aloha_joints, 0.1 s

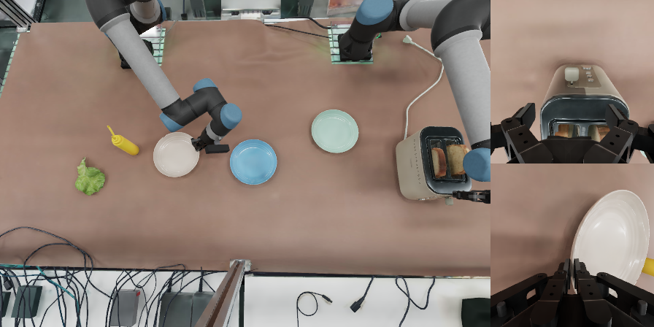R joints -146 -53 94 -117 -123 24, 494 -193 50, 13 -57 -81, 20 -79 58, 4. L joints -176 -44 44 -78 -88 7, 732 726 227, -20 1 -98, -6 -100 0, 85. Camera 824 43 1046, -25 -4 -97, 1 100 -4
[-3.064, -0.771, 0.772, -1.367, -1.539, 0.131, 1.00, -2.550, -0.928, 1.644, -2.038, -2.143, 0.419, 0.05]

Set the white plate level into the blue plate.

[-3.064, -0.771, 0.772, -1.367, -1.539, 0.131, 1.00, -2.540, -0.955, 1.613, -1.989, -2.139, 0.429, 0.00]
